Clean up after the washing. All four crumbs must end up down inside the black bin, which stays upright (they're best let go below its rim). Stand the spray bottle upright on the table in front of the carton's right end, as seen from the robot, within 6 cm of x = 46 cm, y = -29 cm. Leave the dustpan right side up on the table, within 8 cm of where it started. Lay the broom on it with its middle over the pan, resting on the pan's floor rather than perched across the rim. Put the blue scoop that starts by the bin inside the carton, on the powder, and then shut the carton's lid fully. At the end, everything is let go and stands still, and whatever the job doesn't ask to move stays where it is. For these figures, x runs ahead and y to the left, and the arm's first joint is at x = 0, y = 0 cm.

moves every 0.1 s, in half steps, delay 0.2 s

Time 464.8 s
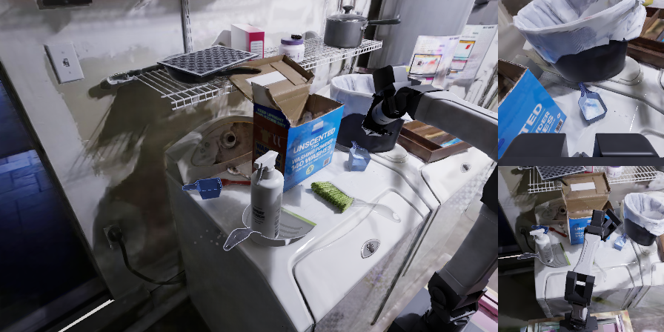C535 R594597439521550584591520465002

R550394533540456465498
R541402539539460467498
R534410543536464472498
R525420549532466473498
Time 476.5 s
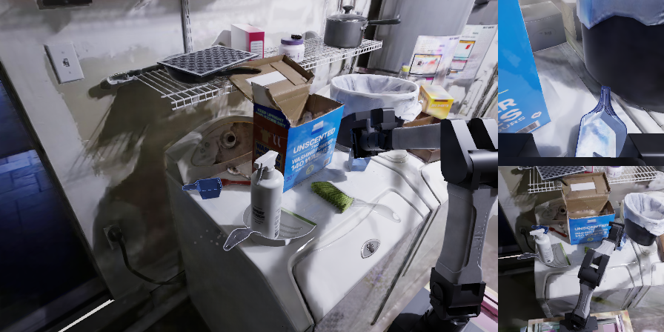C535 R597636464493554584599491514029

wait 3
R499508513
R496518526
R495524536
R494526534
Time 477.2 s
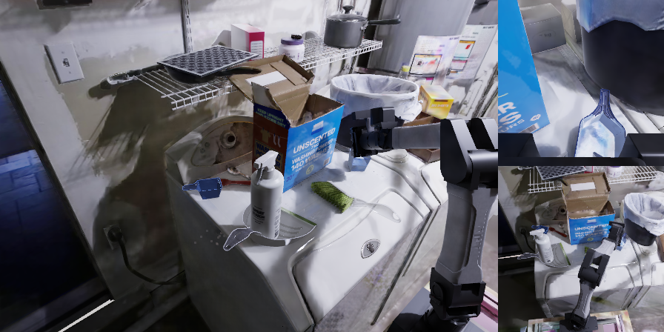C535 R597636466493553585599491514029

R495522528499502502500
R496510517
R498506515
R497506513
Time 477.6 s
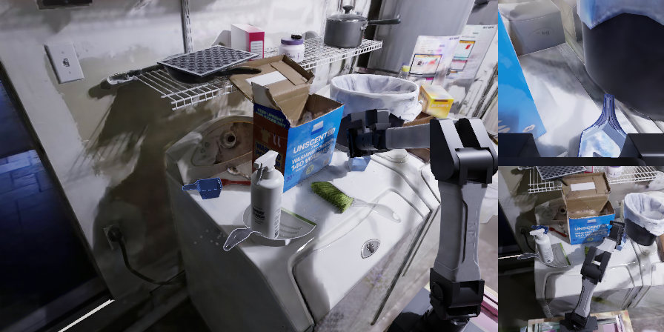C535 R597640471493554584599490514029

R496510517
R496514517
R496514517
R497512513
